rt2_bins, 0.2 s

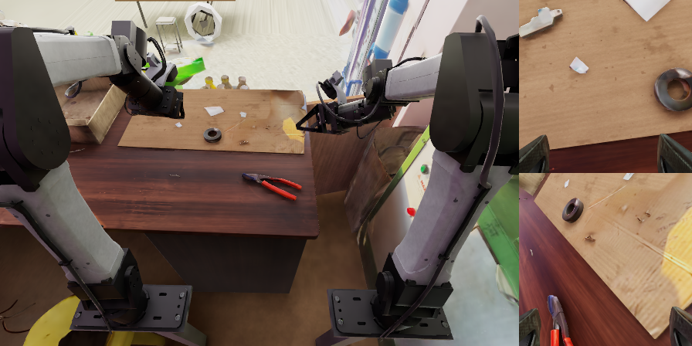R 409 -119 98, 24 81 -53, 58 -55 -59, 82. L 436 247 116, 48 -8 -88, -16 -99 1, 70. Camera -96 -8 543, 62 2 -79, 2 -100 -1

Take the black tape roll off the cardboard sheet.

0 136 123 129 139 138 122 40 122 111 126 129 131 125 55
